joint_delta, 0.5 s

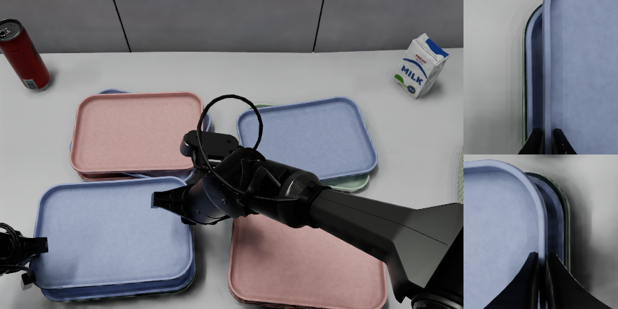R joints 49 114 -80 6 35 44, 286 60 82, 22 37 -90, 7 -93 -36, 5. L joints 18 69 -23 -29 36 27, 221 291 91, 34 -22 -92, 8 -96 26, 4. Camera 16 -11 724, 50 1 -87, -1 -100 -1

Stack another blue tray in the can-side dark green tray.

R504495526502471503495 L501504531480465524496
